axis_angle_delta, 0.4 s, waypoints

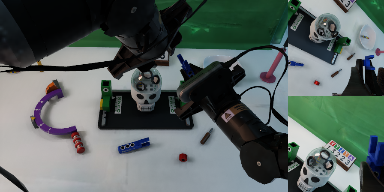R 385 -69 201, 91 40 -11, 40 -79 46, 14. L 350 1 278, 58 -27 -77, 39 -73 56, 26. Camera 17 30 537, 67 -1 -75, 1 -100 3

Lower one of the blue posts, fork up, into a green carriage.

right position: -0.8 2.7 1.3; rotation: -0.38 -0.81 0.45 6.4; gripper: 0.0
left position: 0.0 0.0 0.0; rotation: -0.68 0.32 -0.66 0.1
